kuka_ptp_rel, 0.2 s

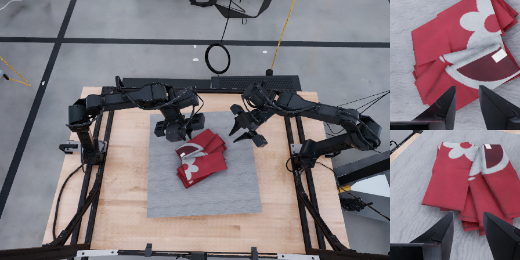R joints -28 76 55 -38 -42 -43, 43 -135 195, -41 66 -63, 87 49 -5, 27. L joints 14 105 99 -66 22 102, 35 45 207, -31 -37 -88, -3 93 -38, 21. Camera -296 7 1038, 40 1 -92, 2 -100 0

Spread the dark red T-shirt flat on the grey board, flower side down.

R: PTP_REL {A1 -2.39, A2 6.90, A3 -1.49, A4 6.49, A5 -6.61, A6 -5.48}
R: GRIP(26.5)
L: PTP_REL {A1 1.42, A2 12.67, A3 13.71, A4 -6.70, A5 4.13, A6 18.18}
L: GRIP(20.4)
